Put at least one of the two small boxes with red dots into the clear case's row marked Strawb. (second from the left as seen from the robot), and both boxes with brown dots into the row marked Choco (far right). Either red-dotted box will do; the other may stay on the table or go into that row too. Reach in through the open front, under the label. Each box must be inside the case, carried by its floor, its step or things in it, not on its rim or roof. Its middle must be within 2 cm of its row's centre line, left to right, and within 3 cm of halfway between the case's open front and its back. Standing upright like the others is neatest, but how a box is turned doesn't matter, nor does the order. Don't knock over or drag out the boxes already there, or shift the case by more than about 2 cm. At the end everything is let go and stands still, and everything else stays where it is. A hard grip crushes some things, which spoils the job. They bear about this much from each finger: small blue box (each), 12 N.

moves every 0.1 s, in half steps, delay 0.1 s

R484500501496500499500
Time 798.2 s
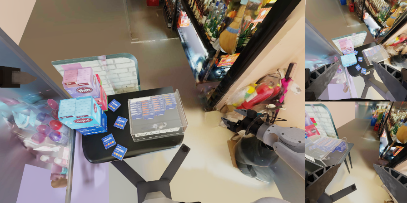C561 R592663323460558571588501548082e624583213 L424569303512583555599497483083e436523194

R469500501494498497500
R428494505490494496500
R399494508483494493500
R371490508481490493500
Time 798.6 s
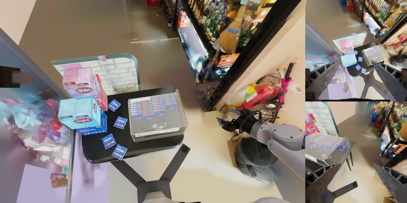C561 R581664324463566565588502548082e624584217 L424569303512583555599497483083e436523194

R362488504481488493500
R359492496481488493500
R358492492483486491500
R359494484483482489500
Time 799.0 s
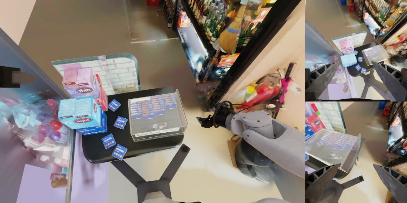C561 R556664323465578552585504552082e624588233 L424569303512583555599497483083e436523194

R360494478483480489500
R361498468486480488500
R363500460486478488500
R366502451486476486500
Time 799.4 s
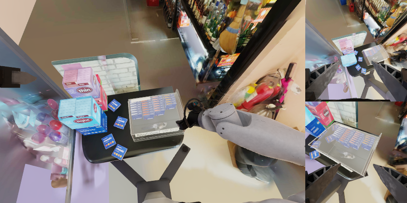C561 R530665317468587537580504560082e618591256 L424569303512583555599497483083e436523194

R370502449488476486500
R372506441490476486500
R376508438490476484500
R379508432488474484500
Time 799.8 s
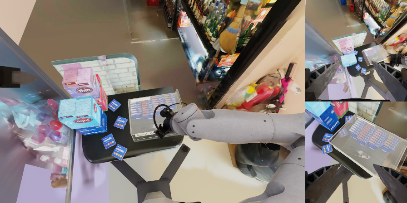C561 R507666305474593525571501570082e601593280 L424569303512583555599497483083e436523194

R379508432490474484500
R381512435490476484500
R379518434490476484500
R381534447490476484500
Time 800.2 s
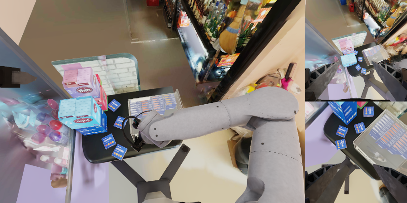C561 R484669292482597513560500580082e573594295 L424569303512583555599497483083e436523194

R384548455490478484500
R394570469490482484500e350520501
R402586480490482484500e360530486
R417594499492486485500
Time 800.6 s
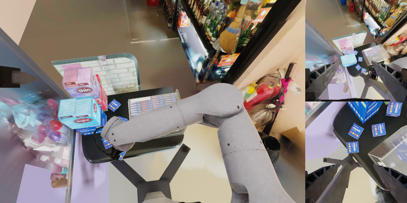C561 R463682288492600505548500588082e545598297 L424569303512583555599497483083e436523194

R426598505494490489500
R443586505495494491500
R456572499495496491500e423524464
R468546499495496495500e442502473
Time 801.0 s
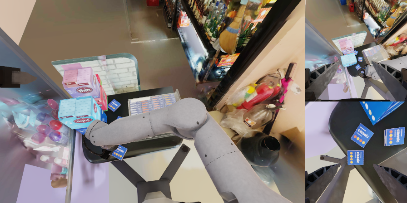C561 R451699289498600500544501590082e528606292 L424569303512583555599497483083e436523194

R481526505
R491512507
R498506498
R501502496
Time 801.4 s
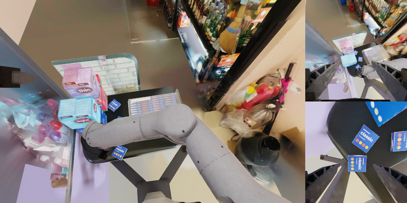C561 R449702290499600500543500590082e522607289 L424569303512583555599497483083e436523194

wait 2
R500514500
R500526500
R502540500
R502548502e480514485
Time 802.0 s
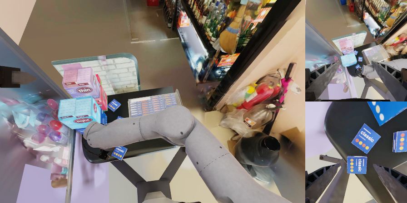C561 R449707291499600500542500591082e520609287 L424569303512583555599497483083e436523194

R502546500500500498495e478510484
R501538504502500498495
R498528498500500500495
R500522498500500500495
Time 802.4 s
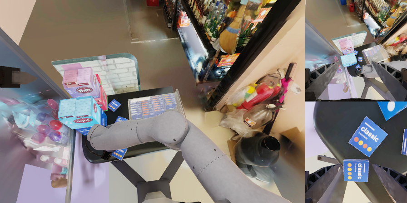C561 R449715291500600500542500591077e518612285 L424569303512583555599497483083e436523194

R498512500500500500495
R498504500500500500495
R498500500500500500495
R500500500500500500495
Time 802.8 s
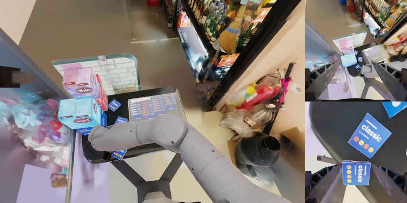C561 R449716291500600500542500591070e517613284 L424569303512583555599497483083e436523194

R500500500500500500495
R500500500500500500495
R500500500500500500495
R500500500500500500495
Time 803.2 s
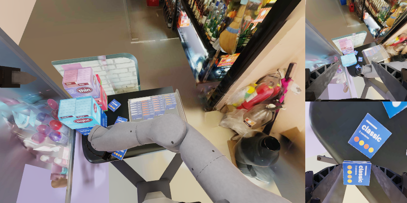C561 R449716291500600500542500591068e517613284 L424569303512583555599497483083e436523194

R500500500500500500508
hold
hold
hold
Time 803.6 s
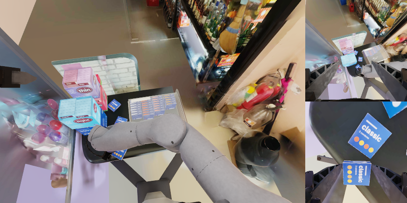C561 R449716291500600500542500591068e518612285 L424569303512583555599497483083e436523194

hold
R503484496
R505466495
R530448491515502506500
R556438489529502511500
R587448485535500520500
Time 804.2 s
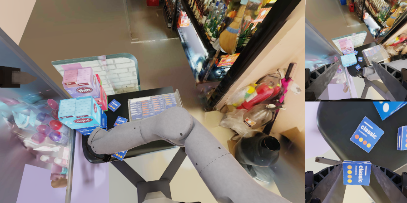C561 R454708288496599511543492590068e527608290 L424569303512583555599497483083e436523194

R598458497542500531500
R609478501540498539500
R604488508540496545500
R608496511537500546500
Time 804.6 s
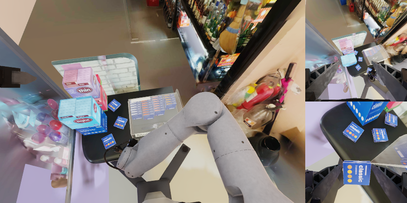C561 R471701290467584542547476585068e548604296 L424569303512583555599497483083e436523194

R607498513535504546500
R609502513534514544500
R609504513532520543500
R603502512528528543500
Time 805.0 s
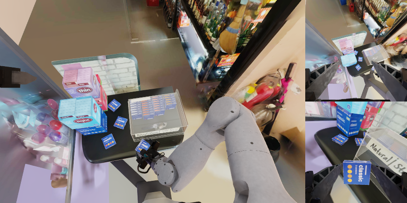C561 R489697294444551565562474574068e566612293 L424569303512583555599497483083e436523194

R605504517524536542500
R596500517522540542500e603590411
R596502517518542541500e632596369
R604504522516548537500
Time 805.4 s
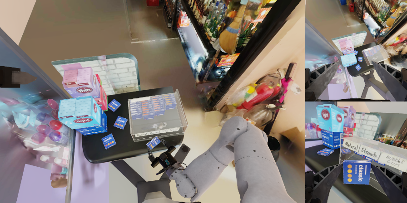C561 R505692299450518585585488552068e581628278 L424569303512583555599497483083e436523194

R600510518515546531500
R573510512515538523500
R557512509514532512500
R536510506511522506500
